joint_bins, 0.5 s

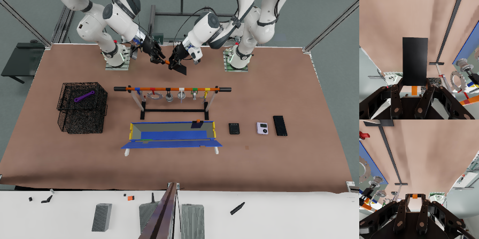R joints 68 -25 -11 -149 31 152 122, 254 -75 332, 1 58 -81, -100 1 0, 38. L joints -72 -5 9 -135 -42 157 -120, 256 -34 300, 0 -58 -81, 100 0 0, 66. Camera 868 27 1050, -31 0 -95, -1 100 0

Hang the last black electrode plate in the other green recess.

128 128 128 128 129 129 127 111 128 128 128 128 128 128 128 77
